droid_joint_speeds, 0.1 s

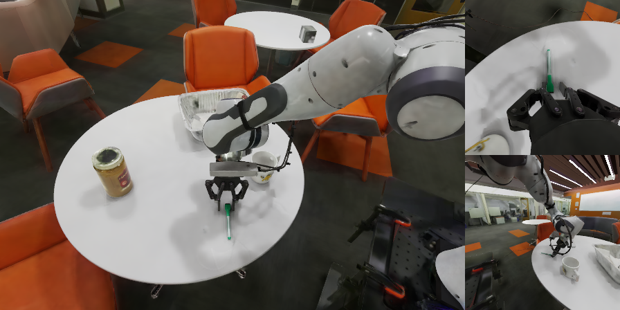R joints 6 61 -9 -84 37 122 30, 612 77 13, -26 40 -88, 83 55 0, 42. Camera 410 472 707, 31 -63 -71, -86 -51 7

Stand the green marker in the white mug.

[0.02, 0.01, -0.02, 0.01, 0.02, 0.00, -0.01, 0.52]
